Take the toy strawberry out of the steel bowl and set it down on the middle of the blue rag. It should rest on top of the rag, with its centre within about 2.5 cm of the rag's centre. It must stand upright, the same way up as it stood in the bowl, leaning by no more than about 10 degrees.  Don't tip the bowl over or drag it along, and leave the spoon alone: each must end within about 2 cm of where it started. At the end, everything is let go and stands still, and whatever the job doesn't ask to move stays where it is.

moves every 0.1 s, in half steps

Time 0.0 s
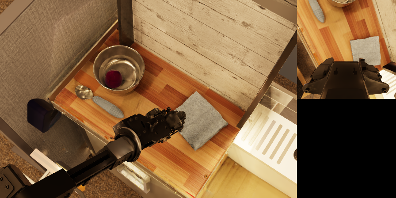C566 R507689316510595530417524450048

R495500507496516503500
R492500513492528499500
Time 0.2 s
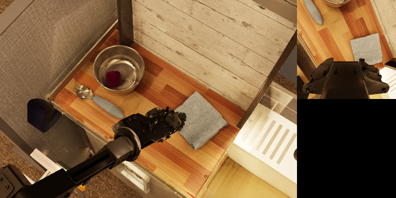C566 R507689316510595529413523457048

R483498526490530499500
R477498537492530499500
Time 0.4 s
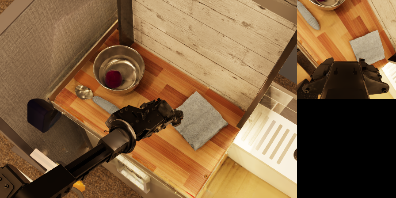C566 R505689318514596524406520472048

R473498542492530501500
R469500542490528503500
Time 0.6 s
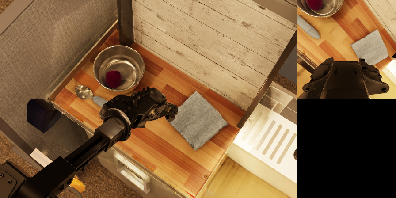C566 R502689322514597519403517485048

R472500544490528503500
R474500544490528503500
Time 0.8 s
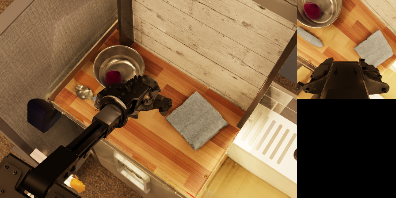C566 R499689326513598514401514498048

R474500544492530503500
R474502544492530503500
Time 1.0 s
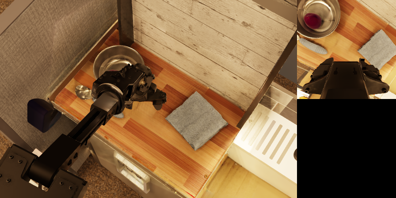C566 R497690330512599510401511511048

R474502544492530503500
R474502544494530503500
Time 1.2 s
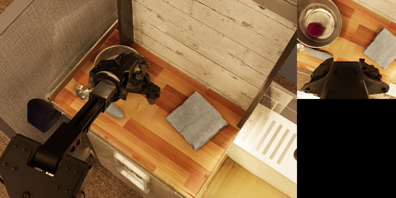C566 R494690334510599507403508524048

R473502542495532505500
R473502542495532505500
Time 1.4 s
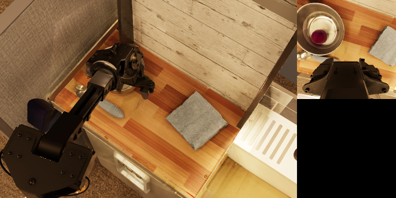C566 R492690337509600504406507533048

R474504544497532504500
R472504544499532504500
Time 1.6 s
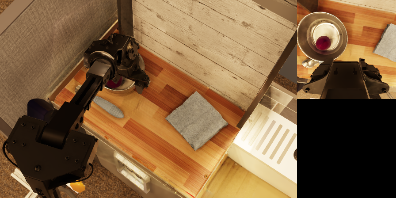C566 R489690342507600501412506548048

R471506542499532506500
R471508538499530506500
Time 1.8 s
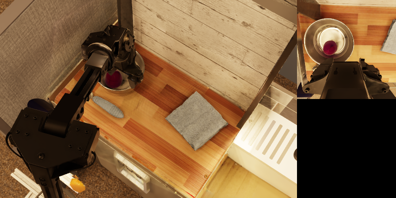C566 R486691346504600501419503559048

R483506524498518502500
R485508520498514502500
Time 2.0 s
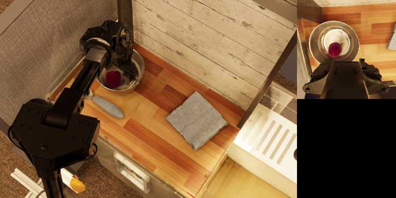C566 R485692348503600500422502563048

R485508520501520504500
R484510518501518504500
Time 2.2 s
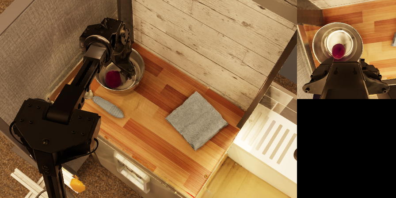C566 R483693350500600500429500571048

R489508512500510500500
R495508509500512498500
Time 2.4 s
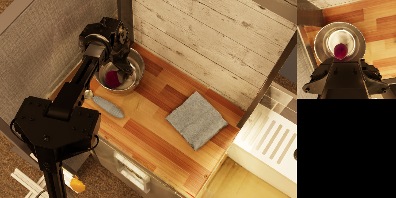C566 R482694350499600500433500574048

R495510509500516498500
R495512507500518498500
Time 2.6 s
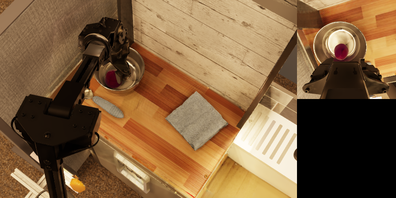C566 R481695350498600498438500579048

R497512506502516498500
R499512504502512498500
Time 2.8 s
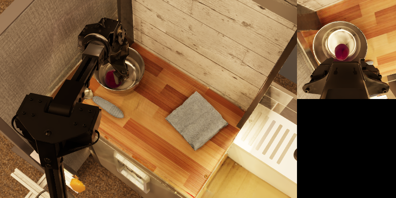C566 R481696351498600499443500582048

R501512504501510496500
R500508502
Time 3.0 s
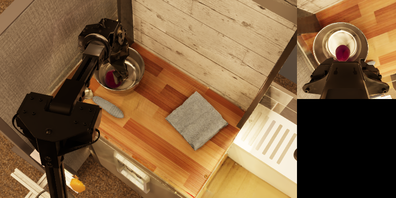C566 R481697351498600499447500585048

R500504502
hold
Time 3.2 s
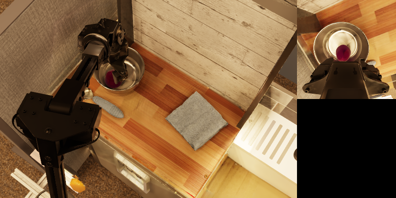C566 R480697351498600499447500585048

hold
hold
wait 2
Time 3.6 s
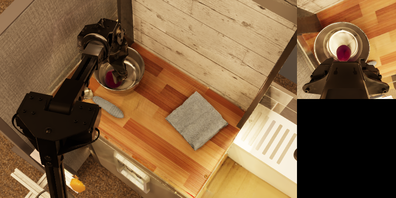C566 R480697352499600500447499585048

hold
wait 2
R500510502
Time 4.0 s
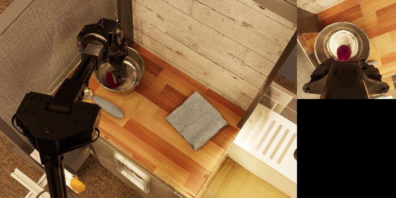C566 R480697352499600500447499585048

R501520506
R499532504
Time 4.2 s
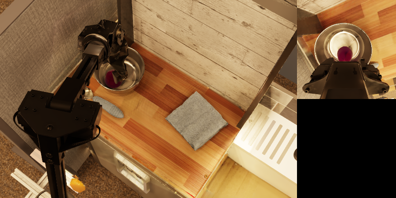C566 R480699353499600501447499585048

R498538500
R500534500
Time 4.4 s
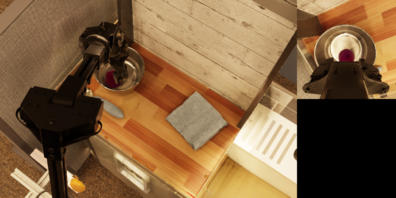C566 R480702354499600502447498585048

R499532496
R499528494
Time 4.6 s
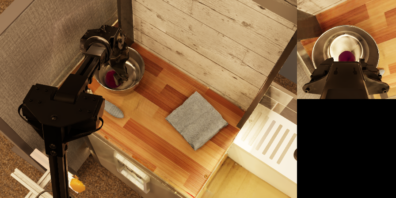C566 R481705354500600502447498585048

R499522494
R499514494
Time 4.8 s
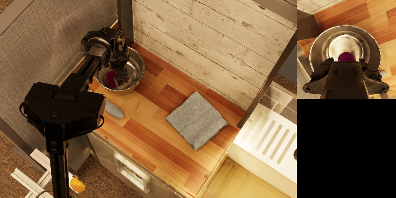C566 R481707354500600502447498585048

R499510496
R499506496498500500474
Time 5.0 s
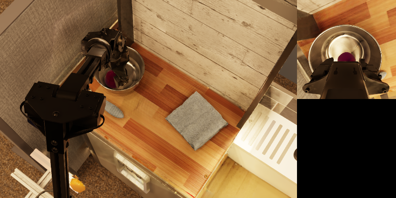C566 R481707354500600502447498585048

R499504496498500500474
R499502496498500500485
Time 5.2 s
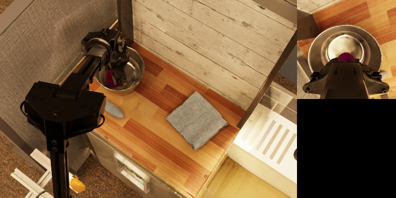C566 R481707354500600501447498585030

R499502496498500500493
R499502496498500500494
R499502496498500500494
R500486502504500499504
R503470508510500499500
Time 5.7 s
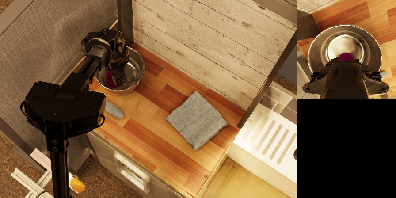C566 R480707354499600501447499585029

R501454506506500499500
R503440506502500500500
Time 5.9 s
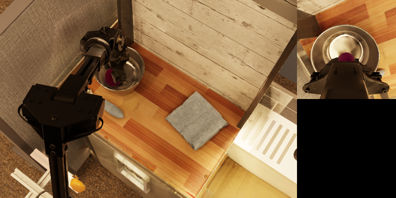C566 R480704353499600502447498585029

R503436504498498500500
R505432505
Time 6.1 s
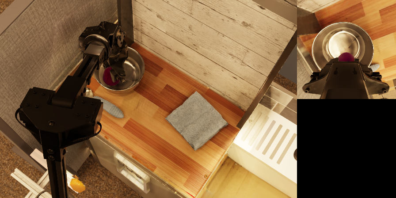C566 R480699352498600499447500585029

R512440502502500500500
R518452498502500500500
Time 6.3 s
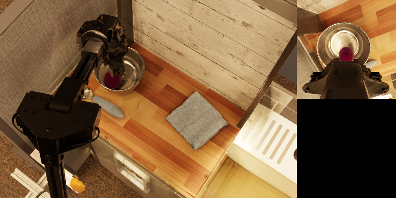C566 R480695352498600499447500585024

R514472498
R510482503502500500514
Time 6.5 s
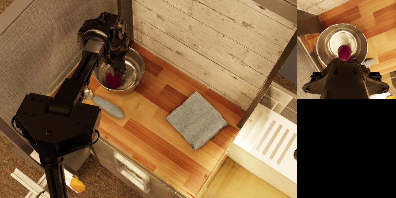C566 R481693352498600498447500585026

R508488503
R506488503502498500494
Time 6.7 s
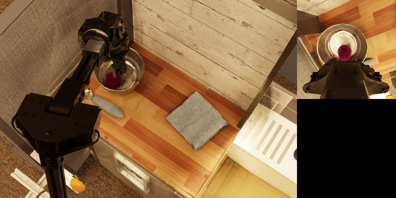C566 R481693352498600498447500585036

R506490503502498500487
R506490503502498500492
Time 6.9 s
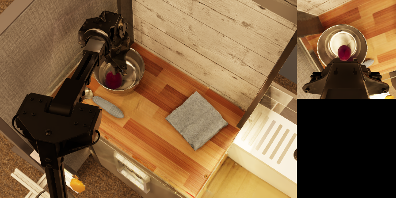C566 R481693352498600498447500585024

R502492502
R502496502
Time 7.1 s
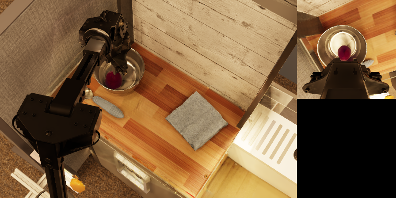C566 R482692352498600499447500585024

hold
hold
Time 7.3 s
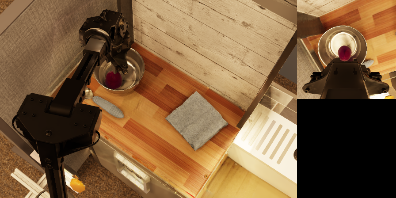C566 R482692353498600499447500585024

hold
hold
R496502501500500500525
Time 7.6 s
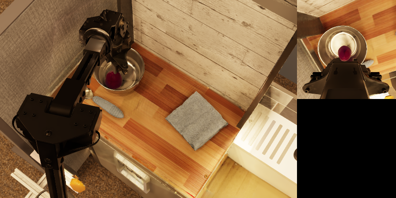C566 R482692353498600499447500585024

R494504501500500500525
R493512505500500500515
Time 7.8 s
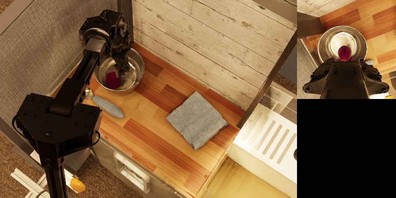C566 R482692353498600499447500585047

R489516506
R487526506
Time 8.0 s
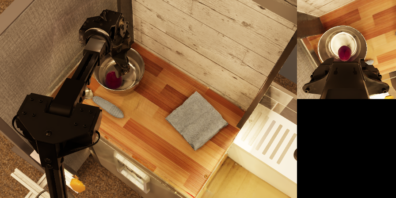C566 R482692353498600499446500584047

R485534506
R486546504
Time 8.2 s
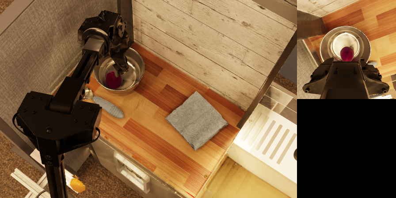C566 R481694354499600500446499584047

R490554501
R492554499
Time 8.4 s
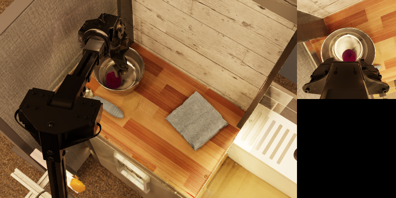C566 R481698356499600502446498584047

R493550495
R493538495
